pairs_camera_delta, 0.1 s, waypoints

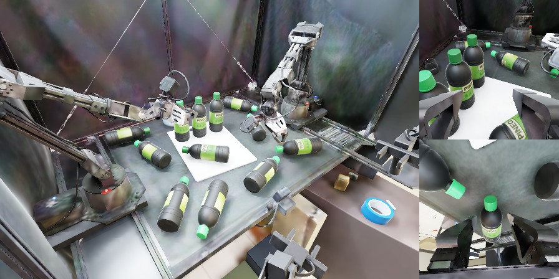R 277 -2 887, 33 73 60, -13 -59 80, 57. L -77 -104 807, 64 -15 76, 74 38 -55, 66. Camera 604, 0 -81 -59

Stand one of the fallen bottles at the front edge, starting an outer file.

R: position x=+0 y=-1 z=-2 rotation rx=-0.3 ry=-0.4 rz=+0.4 grip=-1 | L: position x=+0 y=+0 z=+0 rotation rx=-0.1 ry=+0.0 rz=-0.1
